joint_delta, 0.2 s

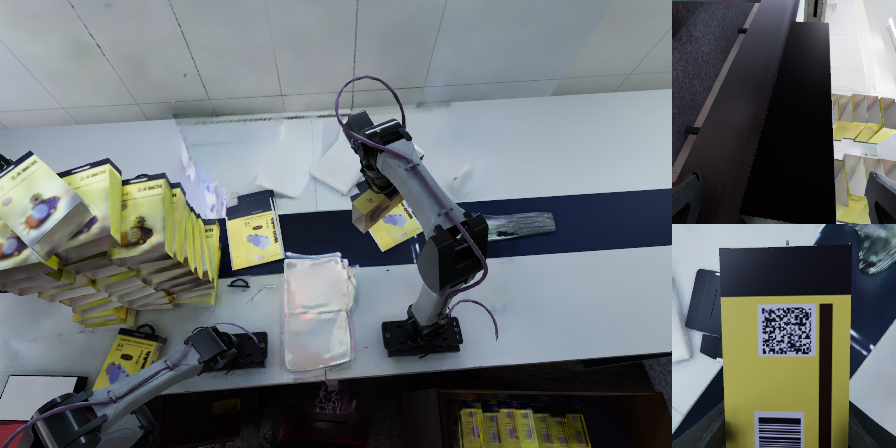R joints 22 97 96 -83 24 74, 325 -190 245, 24 -34 -91, -80 -59 1, 44. L joints 130 142 40 81 67 -74, -120 627 16, 47 87 -13, 2 14 99, 84. Camera -145 -22 968, 46 -3 -89, -8 -100 -1

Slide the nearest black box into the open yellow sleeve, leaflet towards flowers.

R500500500500500500489 L493497507505481502501
